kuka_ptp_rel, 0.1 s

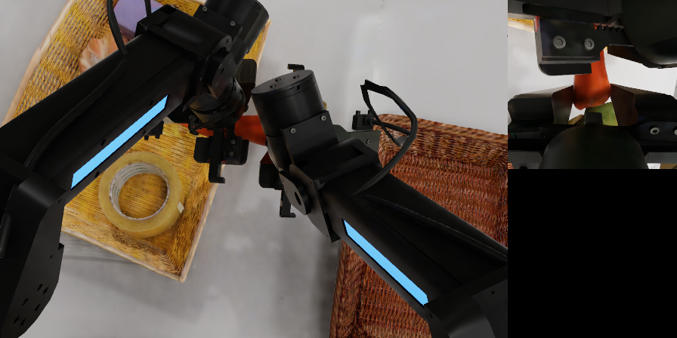R joints 29 119 69 -6 8 114, 424 -24 152, 49 18 -86, 87 0 49, 43. L joints -25 134 102 -46 9 -115, 427 23 146, 5 -19 -98, -100 1 -5, 56. Camera 170 -19 897, 26 2 -96, 9 -100 0

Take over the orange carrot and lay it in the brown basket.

R: PTP_REL {A1 0.07, A2 -0.09, A3 -0.04, A4 0.03, A5 0.23, A6 0.38}
R: GRIP(0.0)
L: PTP_REL {A1 0.06, A2 -0.12, A3 0.06, A4 -0.14, A5 0.01, A6 0.04}
L: GRIP(56.4)
